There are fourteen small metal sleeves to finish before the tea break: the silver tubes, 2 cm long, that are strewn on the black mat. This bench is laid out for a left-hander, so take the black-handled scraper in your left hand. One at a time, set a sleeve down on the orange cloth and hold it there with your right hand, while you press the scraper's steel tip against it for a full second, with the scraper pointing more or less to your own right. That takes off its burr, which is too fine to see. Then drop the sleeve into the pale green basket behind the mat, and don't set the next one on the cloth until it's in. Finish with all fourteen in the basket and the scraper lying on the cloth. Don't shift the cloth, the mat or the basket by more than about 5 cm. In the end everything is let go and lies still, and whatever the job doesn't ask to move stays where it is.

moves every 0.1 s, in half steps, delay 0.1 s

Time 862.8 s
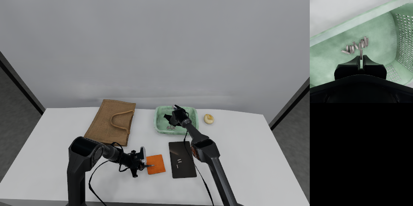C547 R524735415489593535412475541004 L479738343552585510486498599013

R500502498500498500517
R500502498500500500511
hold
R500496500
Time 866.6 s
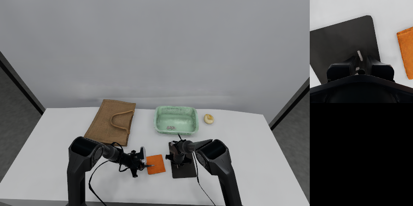C547 R528745347501600499402501520019 L479738343552585510486498599013

R500498500500500500481
R502500500500500500494
hold
hold
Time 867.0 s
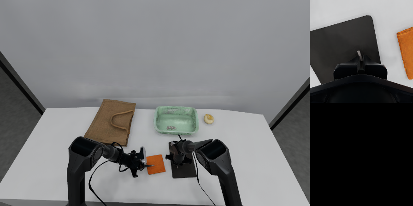C547 R528745347501600499402501520005 L479738343552585510486498599013

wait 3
R498484500
R498470500500502500496
R474460503502526500496
R450454506502548500496
R418464512504586498496
R401472517506608498496
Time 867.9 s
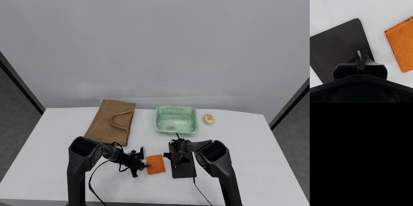C547 R523740348501600499407501536005 L479738343552585510486498599013

R394490513506612496496
R400504507504606496496
R426516499502568496496
R450524494502536496496
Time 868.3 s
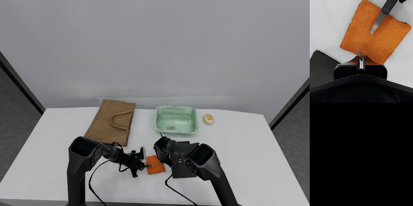C547 R505739350502600502441500581005 L479738343552585510486498599013

R470522493500512496496
R482518497
R490508500
hold
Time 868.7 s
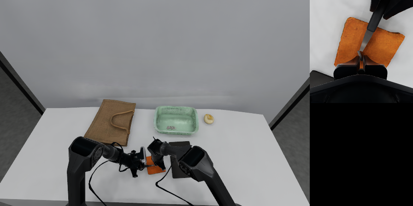C547 R499743349503600502449500586005 L479738343552585510486498599013

hold
hold
hold
hold
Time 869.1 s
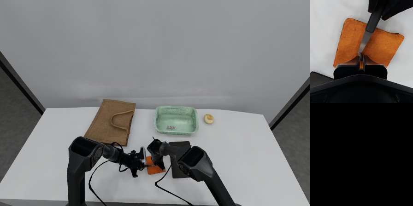C547 R499743349504600502450500586005 L479738343552585510486498599013

hold
hold
hold
R500504500 L502502502
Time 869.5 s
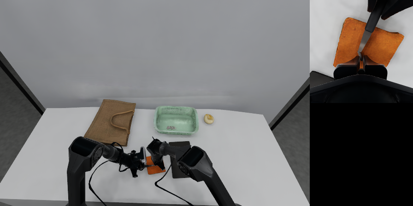C547 R499743349504600502450501586005 L479738343552585510486498599013

R500508500 L506504502
R500508500 L510510504500502502490
R498508500 L512516503
R498504502 L510518504498502502490
R498502502 L504518504
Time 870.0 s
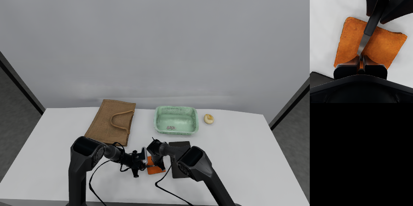C547 R500744349505600501450502587005 L480739343552585508488498599013

R496502502 L502512504
R496502502 L500508502
R496502502 L498504502
L498504504
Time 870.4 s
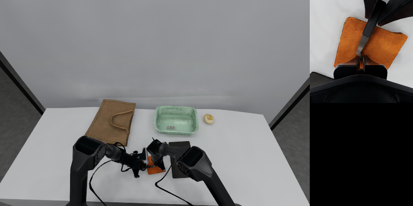C547 R500745349505600501450502587005 L481740343552585508488498599013

L498504504
L498504504
L498504502
hold
hold
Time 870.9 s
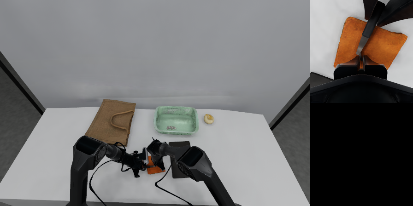C547 R499745349505600501450501586005 L481741343552585508488498599013

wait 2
L500500502
L500500506
L500500504
hold
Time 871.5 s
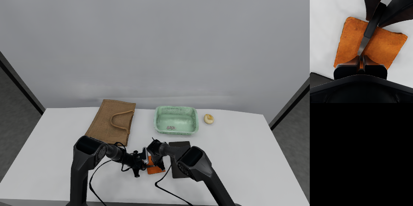C547 R499745349505600501450501586005 L481741344552585508488498599013

L498506500
L498510498
L498512498
L500510500498500500490
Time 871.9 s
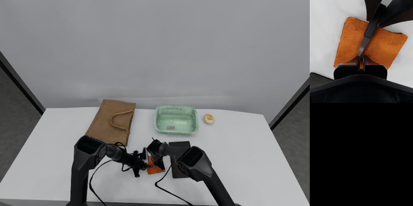C547 R499745349505600501450501586005 L481742344552585508488498599013

L498508500
L498508498
L498508498
L498508498
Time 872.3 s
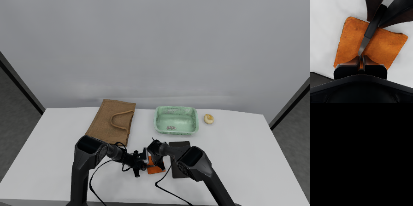C547 R500745349505600502450501586005 L481742344552585508488498599013

L498508498
L498506498
L496506498
L496506498
L496506498
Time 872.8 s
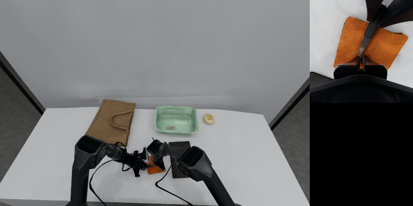C547 R500745349505600502450501586005 L482742344552585508488499599013

L496506498
L496506498
L496506498
L496506498
L496504498
L496504498
L496506498
L496504498
L496504498
L496504498
L496504498
L498504498
R500492500 L494486496502500502490
R500486500 L490468494504498500490
R508474508 L484470491
R519462517 L483472489
R543444556504494500496 L490480490
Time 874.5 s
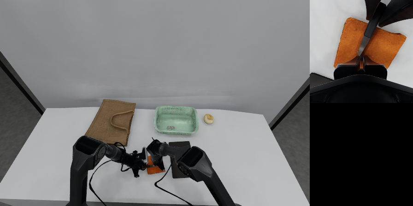C547 R499744349504600502450500586005 L480740344551585508487498599013

R562432593508488500496 L494484494
R578418635516478501496 L492492492
R583408660522468503496 L492492492
R584414666526458503496 L496490494
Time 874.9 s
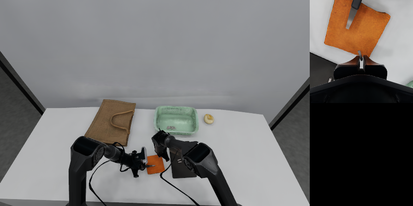C547 R505735362501600506444496582005 L480739343552585509486498599012

R584420666528454499496 L498490496
R588436666530454497496 L500490498
R590456662528454495496 L502490500
R587492648524460495496 L502492500
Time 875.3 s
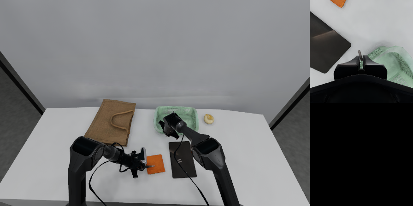C547 R516722390494597523426481564005 L479739343551585509487498599013

R582518636520466495496 L502494500
R567552601514474493496 L504498500
R551572572510482494496 L504498498
R534566540504490496496 L502500498
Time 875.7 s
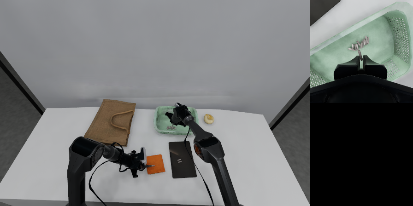C547 R527727411491595531415476548005 L479738343552585509487497599013

R521548527504496498496
R517518521
R517498521506500500496
R517488521508500500496
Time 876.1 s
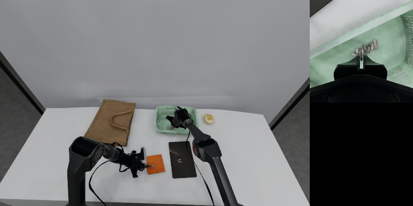C547 R528737412491595529413478545005 L479738343552585509487497599013

R519488517506500500496
R521490515
R521490513
R517492513
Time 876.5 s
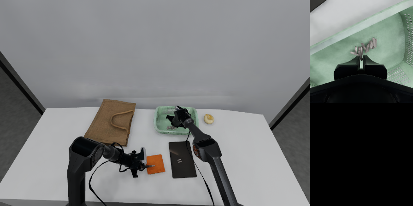C547 R528737413490595530413477544005 L479738343552585509487497599013

R510492510
R502492506
R500496502
hold
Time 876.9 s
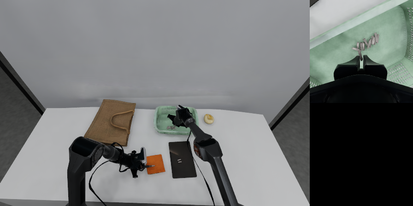C547 R530736414490594531414476545005 L479738343552585509487497599013

hold
R498498502500500500514
R498498500500500500512
R500500498500500500508
R502506494
R500504496
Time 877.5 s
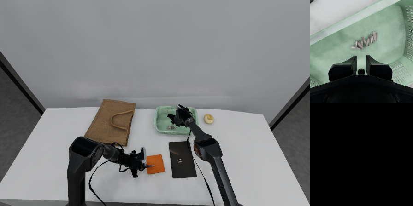C547 R530735415490594532414476544016 L479738343552585509487497599013

hold
R500482498
R500466496
R503440474496508500500
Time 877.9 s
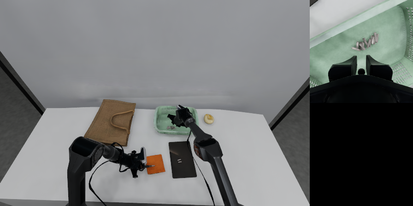C547 R530735415490594532414476544016 L479738343552585509487497599013

R506422454490516502500
R512434411480530505500
R517456381476538505500
R519494353470550505500
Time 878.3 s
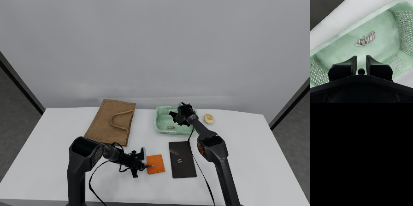C547 R532723406491596528419477554016 L479738343552585509487497599013

R519518343468556505500
R519536341468562503500
R521546341470564501500
R517562355474558499500
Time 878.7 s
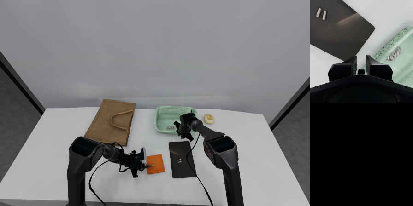C547 R536724380496599511441488580016 L479738343552585509487497599013

R516574367478552497500
R512576407484538497500
R507572442490526496500
R501558474496514498500
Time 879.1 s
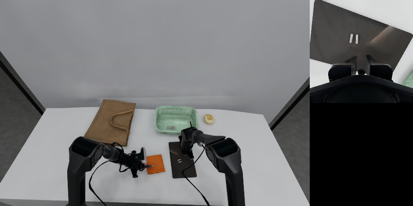C547 R539735360499600500465499594016 L479738343552585509487497599013

R499554484496506498500
R501544486
R501536488
R501530488
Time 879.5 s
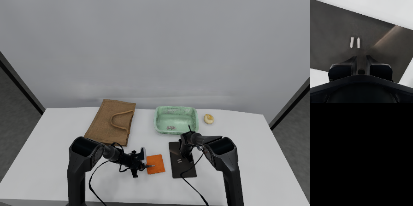C547 R539741359499600501468499595016 L479738343552585509487497599013

R501526486
R497520486
R491516484
R483516481
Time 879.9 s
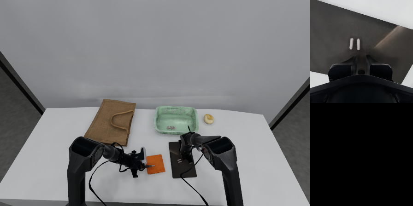C547 R538743359499600501468499595016 L479738343552585509487497599013

R477514479
R481514481
R487514485
R495512486
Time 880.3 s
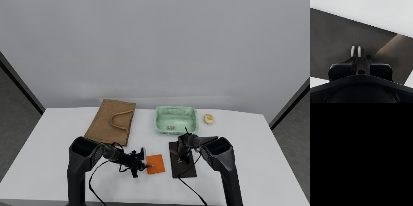C547 R535743357499600500468499595016 L479738343552585509487497599013

R500512490
R500512490
R502512490
R502512490
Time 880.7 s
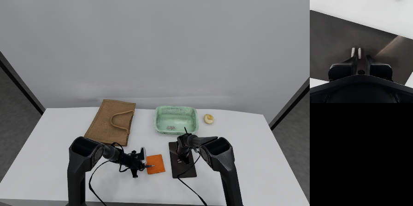C547 R535743357499600500469500595016 L479738343552585509487497599013

R502510492
R502506494
R500504496
hold
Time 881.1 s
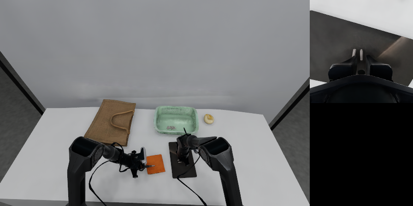C547 R535745356500600499469501595016 L479738343552585509487497599013

hold
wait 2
R500500500500500500484
R500500500500500500484
hold
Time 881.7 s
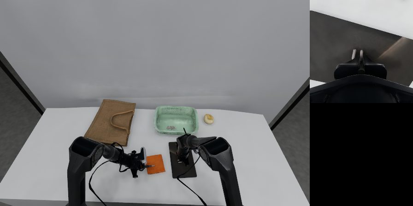C547 R535745356500600499469501595004 L479738343552585509487497599013

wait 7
R498484500
R498470500
R470460495502488500498
R442454491502476498498
R397462485504452496498
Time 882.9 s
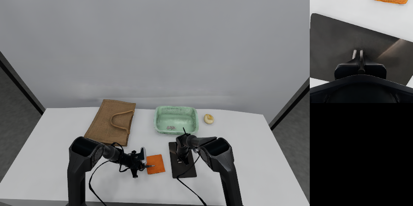C547 R532742355500600499466501594004 L479738343552585509487497599013

R367472482506434494498
R363486480506434494498
R373500476504440492498
R411514478500462494498
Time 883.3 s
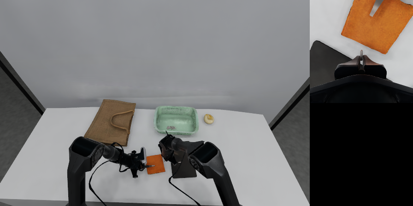C547 R510739353501600503437498578004 L479738343552585509487497599013

R441522483498480496498
R470522491498494498498
R480518495
R490508496
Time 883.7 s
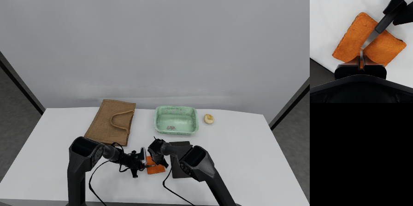C547 R500743350503600503428500569004 L479738343552585509487497599013

R496500500
R498496500
R498496502
R498496502
R498496502
hold
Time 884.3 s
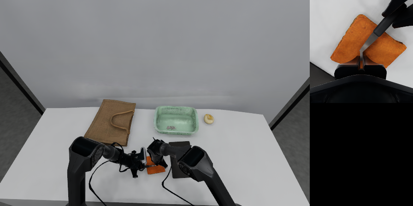C547 R499743349503600503428500569004 L479738343552585509487497599013

hold
hold
hold
R500502500 L502502502500498500490
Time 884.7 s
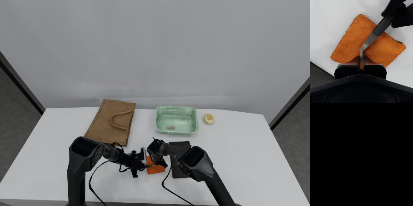C547 R499743349503600503428500569004 L479738343552585509487497599013

R500506500 L502506504
R500508500 L504512508498500502490
R500508500 L506516510
R498506502 L509514514
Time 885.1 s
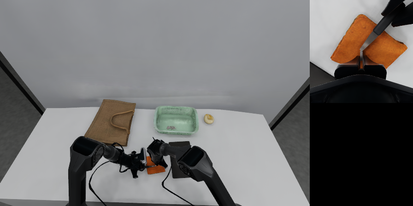C547 R499744349504600503428501570004 L479740342552585508486499599013

R498504502 L509510514
R498502502 L507504512
L506500510
R498502502 L506498510
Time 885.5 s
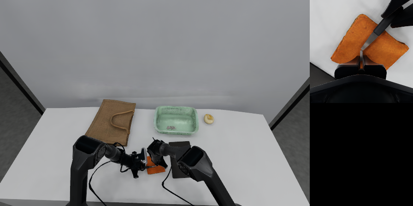C547 R499744349504600502428501570004 L479742343551585507486500599013

R498502502 L506498510
L506498510
L506496510
L504498508
